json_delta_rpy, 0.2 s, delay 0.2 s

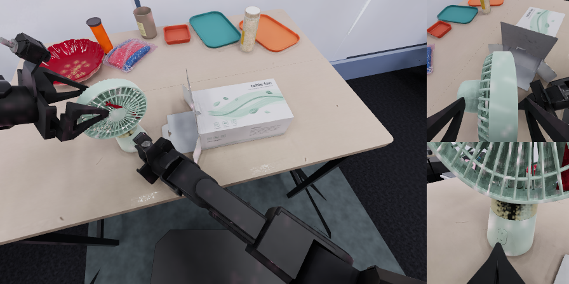R 451 226 45, 55 80 -24, 82 -57 0, 0. L 467 261 212, 59 -54 -59, -72 -69 -9, 73. Base. Camera 216 24 491, 50 1 -87, 0 -100 -1

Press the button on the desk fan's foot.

{"right": {"position": {"x": 0.3, "y": -0.5, "z": -7.4}, "rotation": {"roll": -0.6, "pitch": 0.5, "yaw": -0.1}}, "left": {"position": {"x": -2.1, "y": -2.0, "z": 0.5}, "rotation": {"roll": -1.3, "pitch": 1.3, "yaw": 0.0}, "grip": 0.28}}
